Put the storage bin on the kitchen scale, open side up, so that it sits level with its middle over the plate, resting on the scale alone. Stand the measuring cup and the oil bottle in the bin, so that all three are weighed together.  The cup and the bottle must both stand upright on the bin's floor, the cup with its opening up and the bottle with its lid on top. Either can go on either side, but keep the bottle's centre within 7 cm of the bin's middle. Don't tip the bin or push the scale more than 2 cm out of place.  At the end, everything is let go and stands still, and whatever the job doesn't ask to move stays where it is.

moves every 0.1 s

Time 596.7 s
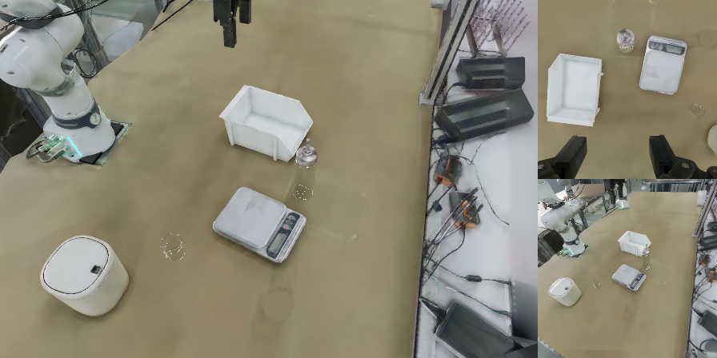C553 R487601417496600501469500405064e377546451

R500506502
R501513504
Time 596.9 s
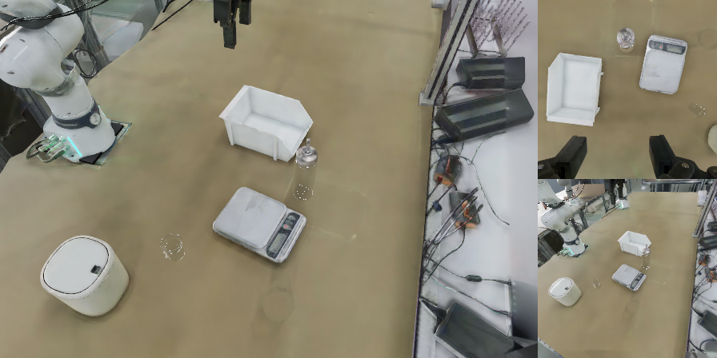C553 R487602417496600501469500405064e377546451

R502530509501502499500
R502542513502503498500
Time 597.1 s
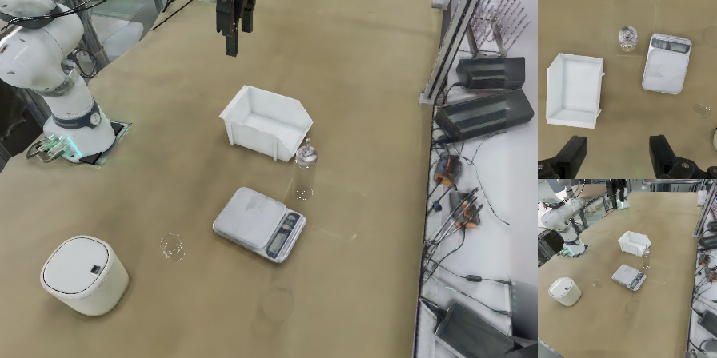C553 R488609419496600502468501405064e376546451

R501556517502503497468
R502560519502503497468
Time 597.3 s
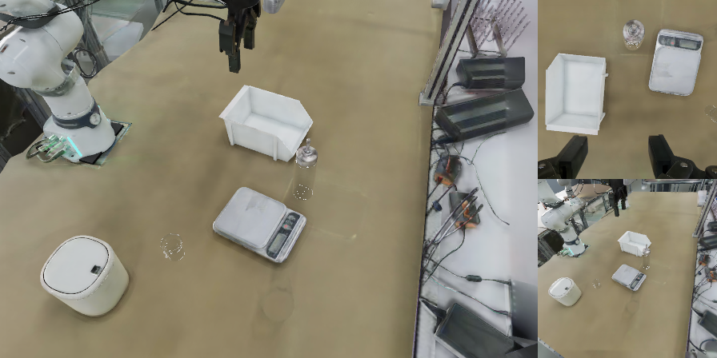C553 R488621423498600504466503406059e374545452

R502563520502504497470
R503562519502504497477
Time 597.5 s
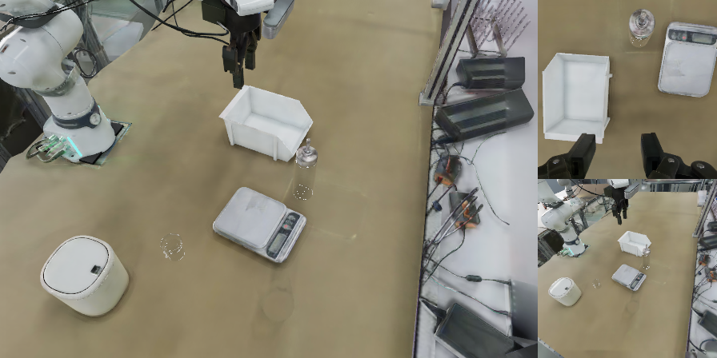C553 R488635427499600505463505407044e373545453

R503562519502503497484
R504562520502503498492
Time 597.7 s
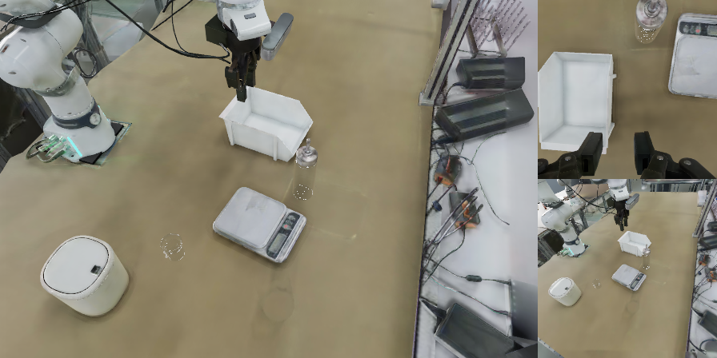C553 R489648431501600507462506408032e375546453

R504562519502504498500
R504562519502504497500
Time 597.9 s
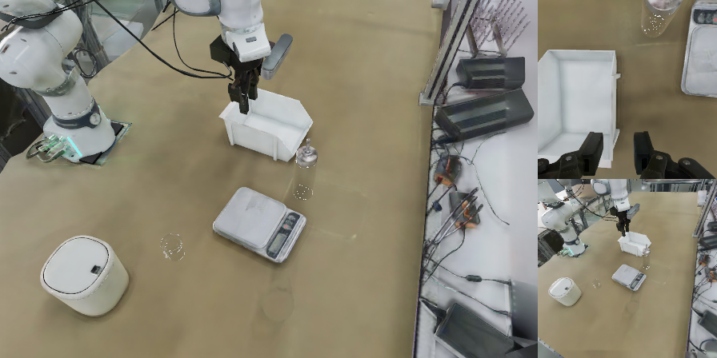C553 R489661435502600508459508409032e379546452

R503555517502503497500
R503548515502503498500
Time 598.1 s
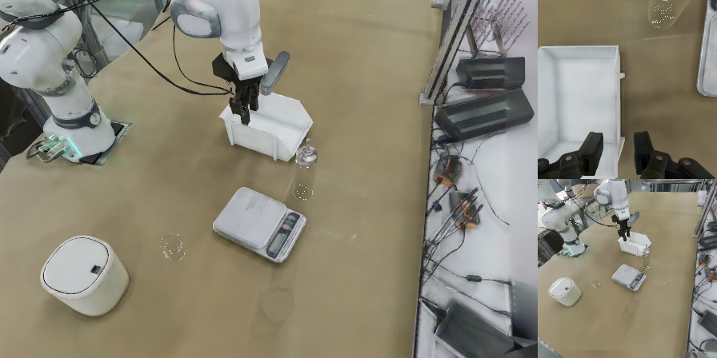C553 R490673439504600509457510410032e383547452

R504530509
R503519506
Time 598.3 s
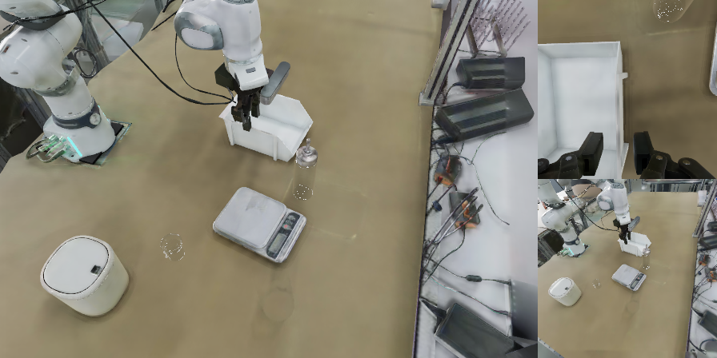C553 R490679440504599510456511411032e386548451

R501505503
hold
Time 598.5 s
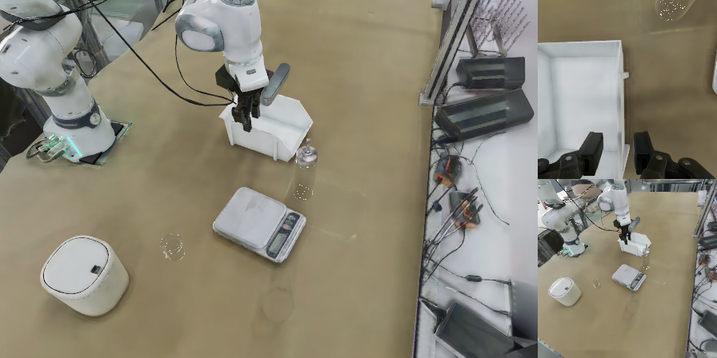C553 R490680441504599510456511411032e387548451

hold
hold
R501507501
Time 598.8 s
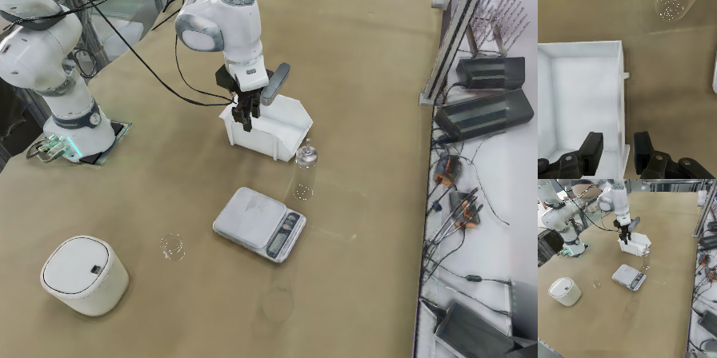C553 R490680441504599510456511411032e387548451

R501515502
R502527504
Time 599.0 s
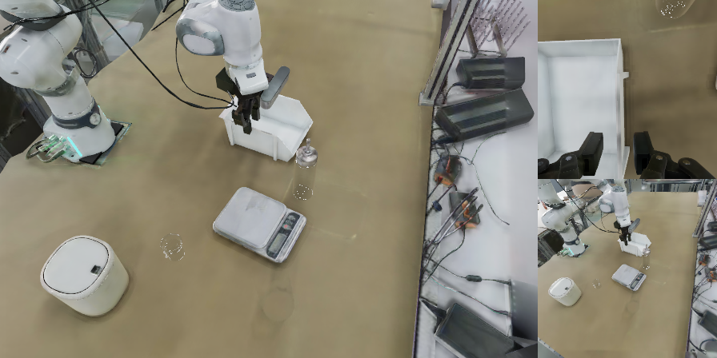C553 R490684442504599510456511411032e389549451

R503532505
R502526503
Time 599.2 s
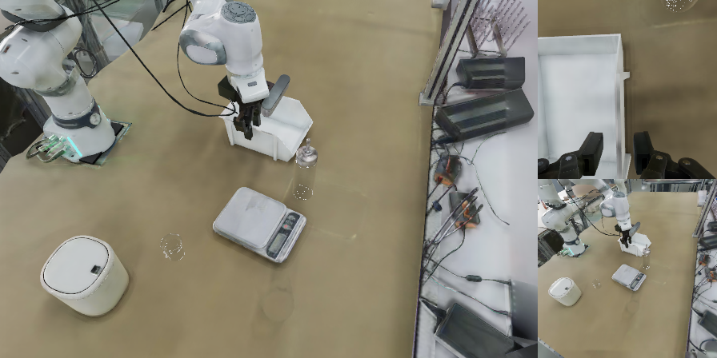C553 R491690442504599510456511411032e393550450

R502517501
R501506501500501499468
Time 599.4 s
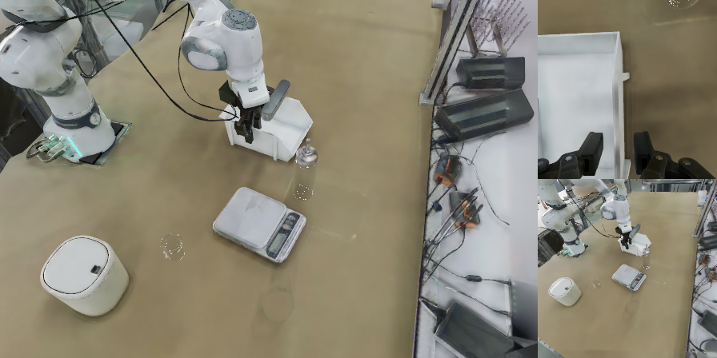C553 R491693442504599510456511411031e395551450

R501502501500501499468
R500501501500500500470
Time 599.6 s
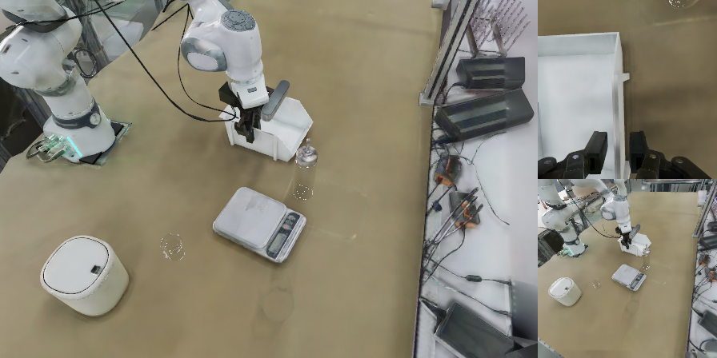C553 R491693443505599510456511411019e396551450

R500500501500500500477
R500500500500500500485
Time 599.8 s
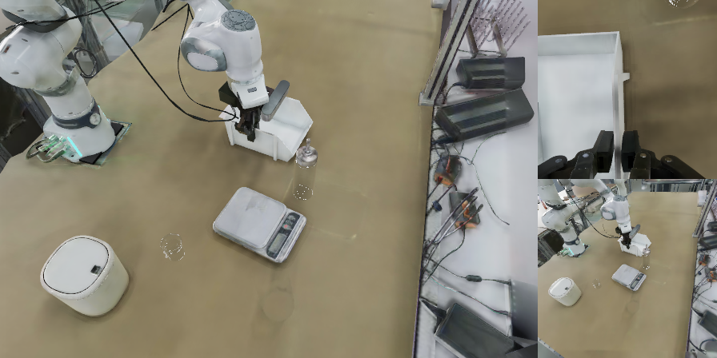C553 R491693443505599510456511411006e396551450

R500500500500500500492
hold
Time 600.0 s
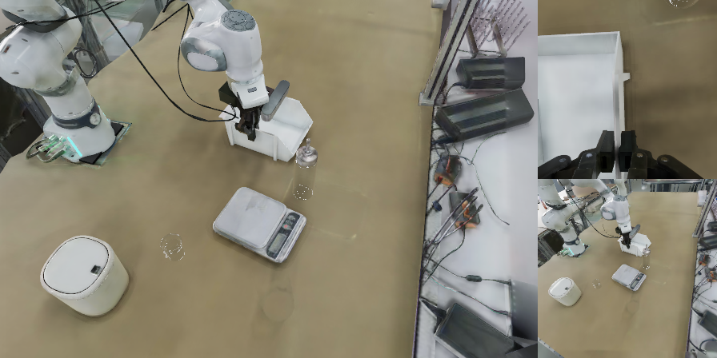C553 R491693443505599510456511411003e396551450

hold
R500494500
R500487499
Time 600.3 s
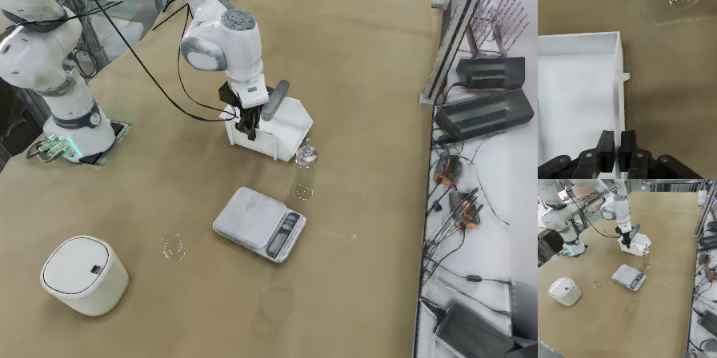C553 R491692443505599510456511411003e395551450

R493475487
R487468475
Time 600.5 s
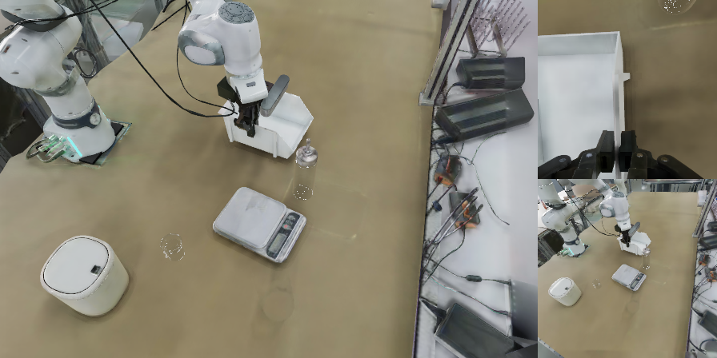C553 R490687440505599510455511411003e391549450

R477471456
R472478448500501500497
